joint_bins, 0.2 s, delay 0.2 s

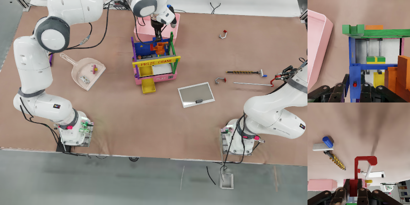R joints -31 38 -29 -106 43 80 13, 348 -794 114, 3 86 -52, -100 4 0, 14. L joints -10 40 -51 -80 32 108 16, 496 19 259, 2 -2 -100, -98 -22 -1, 20. Camera -207 10 1090, 32 1 -95, 5 -100 1

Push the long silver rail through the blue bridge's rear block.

129 129 127 128 129 128 128 0 128 128 128 128 128 128 128 0
